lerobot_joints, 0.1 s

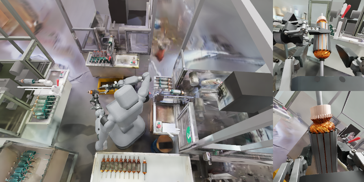R joints -51 58 -126 110 -72 14 0, -545 -127 411, -94 31 11, 28 61 74, 53. L joints -60 43 -125 -89 63 -30 -20, -513 -69 405, -30 -95 0, -95 30 12, 65. Camera 440 -235 1852, -39 32 -86, 63 78 0
{"right_j1.pos": -51.1, "right_j2.pos": 58.4, "right_j3.pos": -125.7, "right_j4.pos": 110.5, "right_j5.pos": -72.2, "right_j6.pos": 13.6, "right_j7.pos": -0.5, "right_grip.pos": 60, "left_j1.pos": -60.0, "left_j2.pos": 43.2, "left_j3.pos": -125.2, "left_j4.pos": -89.1, "left_j5.pos": 62.7, "left_j6.pos": -30.0, "left_j7.pos": -20.2, "left_grip.pos": 74}

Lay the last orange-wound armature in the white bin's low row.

{"right_j1.pos": -51.3, "right_j2.pos": 58.5, "right_j3.pos": -125.7, "right_j4.pos": 110.3, "right_j5.pos": -72.1, "right_j6.pos": 13.8, "right_j7.pos": -0.2, "right_grip.pos": 13, "left_j1.pos": -60.3, "left_j2.pos": 41.2, "left_j3.pos": -125.3, "left_j4.pos": -89.8, "left_j5.pos": 62.9, "left_j6.pos": -30.4, "left_j7.pos": -20.9, "left_grip.pos": 75}
